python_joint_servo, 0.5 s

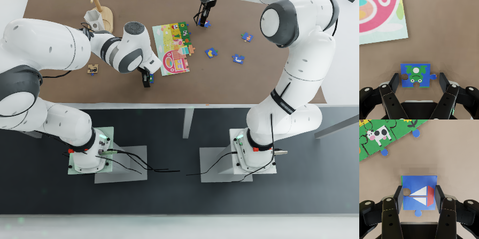R joints 2 27 19 -99 -4 125 -51, 615 -168 43, -4 8 -100, 96 -29 -6, 49. L joints -19 -13 -32 -154 -10 144 47, 283 117 5, 0 0 -100, -100 -7 0, 77. Camera -250 -27 913, 33 -1 -94, 0 -100 1
right.servo_j([0.038, 0.468, 0.327, -1.731, -0.076, 2.179, -0.885])
right.gripper.move(0.049)
left.servo_j([-0.331, -0.219, -0.559, -2.690, -0.175, 2.506, 0.826])
left.gripper.move(0.077)

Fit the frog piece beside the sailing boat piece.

right.servo_j([0.090, 0.483, 0.288, -1.732, 0.021, 2.282, -0.490])
right.gripper.move(0.039)
left.gripper.move(0.078)
